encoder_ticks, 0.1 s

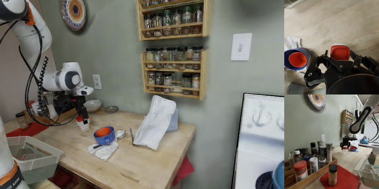R joints -3 10 23 -141 -8 150 48, 446 166 58, -1 0 -100, 38 92 0, 88. Camera -75 -599 500, 79 51 -34, 52 -85 -8
2011,2158,2307,438,1957,3755,2592,88

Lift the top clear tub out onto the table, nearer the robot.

2012,2154,2307,431,1953,3762,2595,70
